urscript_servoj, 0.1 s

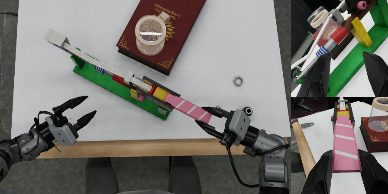R joints 14 -35 -10 -9 26 5 65, 219 -152 165, 48 84 -27, 86 -51 -6, 31. L joints -45 69 -102 23 -15 -60 24, 259 127 140, 54 -81 -21, -74 -35 -57, 41. Camera 125 -11 952, 18 -1 -98, -4 -100 0
servoj([0.2513, -0.6195, -0.1729, -0.1603, 0.4576, 0.0852, 1.1322]) # right
rq_move(158) # right
servoj([-0.7836, 1.2114, -1.7799, 0.3950, -0.2647, -1.0450, 0.4226]) # left
rq_move(126) # left

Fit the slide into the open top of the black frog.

servoj([0.2346, -0.6112, -0.1556, -0.1756, 0.4501, 0.1040, 1.1114]) # right
rq_move(255) # right
rq_move(125) # left
